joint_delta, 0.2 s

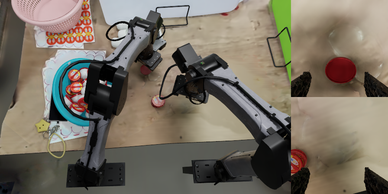R joints 26 90 68 -63 6 44, 267 -117 106, 12 -6 -99, -33 -94 2, 72. L joints -24 136 116 -66 1 15, 433 31 38, 5 -4 -100, -65 -76 0, 71. Camera 14 44 815, 33 0 -94, -3 -100 -1

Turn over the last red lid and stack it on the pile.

R500500500500500500501 L493519495495494508501
